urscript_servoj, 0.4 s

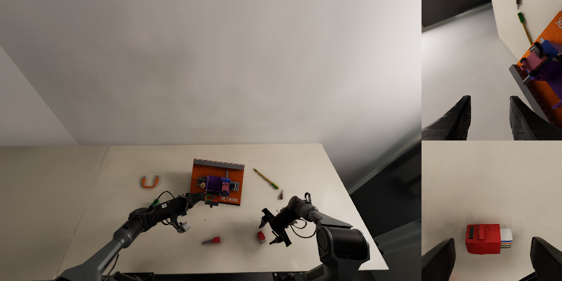R joints -3 96 -38 27 55 39, 190 -241 38, -21 38 -90, -90 -44 2, 69. L joints -17 75 -31 69 -49 62, 264 59 249, 46 -86 -20, 23 34 -91, 36. Camera -52 34 926, 67 -2 -74, -1 -100 2
servoj([-0.0462, 1.6815, -0.6567, 0.4741, 0.9537, 0.6843]) # right
rq_move(78) # right
servoj([-0.2932, 1.3047, -0.5479, 1.1968, -0.8467, 1.0767]) # left
rq_move(162) # left

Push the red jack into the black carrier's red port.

servoj([-0.0264, 1.7164, -0.6244, 0.5205, 0.8866, 0.6394]) # right
rq_move(77) # right
rq_move(163) # left
